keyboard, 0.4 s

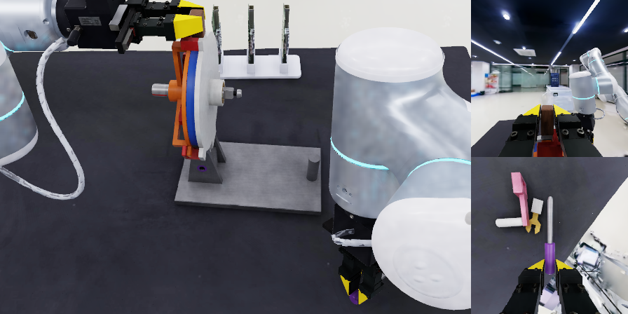R 155 635 296, 4 98 -20, 60 -19 -78, 15. L -68 353 558, 99 -3 -11, -11 1 -99, 18. Camera 686, -2 75 66, 100 3 0

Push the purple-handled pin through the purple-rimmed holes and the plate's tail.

R> s1 x15 L> x18
